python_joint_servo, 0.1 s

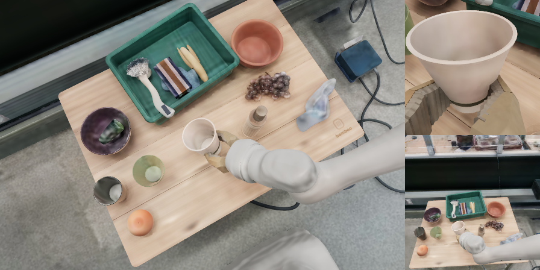R joints -27 48 75 123 -116 39 -90, 502 38 87, 60 43 -67, 57 -82 -1, 65. Camera 361 149 860, 22 -12 -97, -46 -89 0
arm.servo_j([-0.464, 0.836, 1.311, 2.144, -2.025, 0.676, -1.566])
arm.gripper.move(0.065)

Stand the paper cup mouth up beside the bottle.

arm.servo_j([-0.659, 1.104, 1.371, 2.121, -2.456, 0.631, -1.553])
arm.gripper.move(0.064)
